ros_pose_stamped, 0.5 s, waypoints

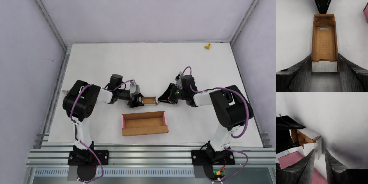R 314 -73 27, 39 72 -57, -4 -60 -80, 18. L 309 31 18, -2 -95 -30, -100 2 0, 45. Camera -167 21 946, 50 4 -87, 0 -100 -4
right_pose: {position: {x: 0.3143, y: -0.0725, z: 0.0268}, orientation: {x: -0.879, y: 0.107, z: -0.172, w: 0.432}}
right_gripper: {position: 0.0179}
left_pose: {position: {x: 0.3089, y: 0.0312, z: 0.0183}, orientation: {x: 0.564, y: -0.577, z: 0.414, w: 0.422}}
left_gripper: {position: 0.0446}

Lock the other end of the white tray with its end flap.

right_pose: {position: {x: 0.3122, y: -0.0613, z: 0.0285}, orientation: {x: -0.876, y: 0.094, z: -0.169, w: 0.442}}
right_gripper: {position: 0.0189}
left_pose: {position: {x: 0.3076, y: 0.0295, z: 0.0174}, orientation: {x: 0.564, y: -0.577, z: 0.412, w: 0.423}}
left_gripper: {position: 0.0342}
